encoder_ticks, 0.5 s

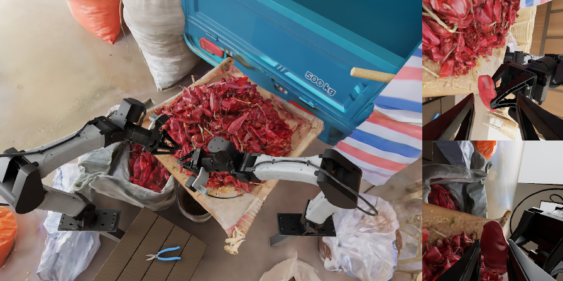R joints 67 95 56 12 -12 -96, 161 56 645, 16 88 -44, 8 44 90, 30. L joints -35 81 57 -26 53 -43, 202 94 676, -14 -87 -47, -13 -45 88, 49. Camera -193 -25 1428, 50 -1 -87, 2 -100 3
2805,3127,2682,2186,1916,959,30,1648,2973,2697,1754,2651,1558,49

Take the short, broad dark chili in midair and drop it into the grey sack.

2805,3127,2682,2186,1916,959,28,1594,3005,2652,1853,2611,1476,49
